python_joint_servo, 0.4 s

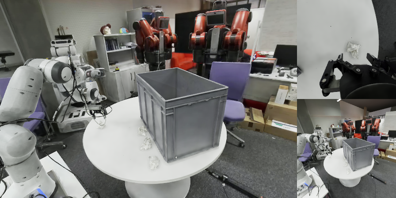R joints 16 35 17 -108 -16 142 7, 531 339 81, 0 -1 -100, -59 81 -1, 87. Camera 57 -757 742, 64 65 -41, 68 -73 -7
arm.servo_j([0.283, 0.619, 0.296, -1.888, -0.285, 2.485, 0.126])
arm.gripper.move(0.087)

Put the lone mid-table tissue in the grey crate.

arm.servo_j([0.294, 0.661, 0.282, -1.868, -0.293, 2.512, 0.185])
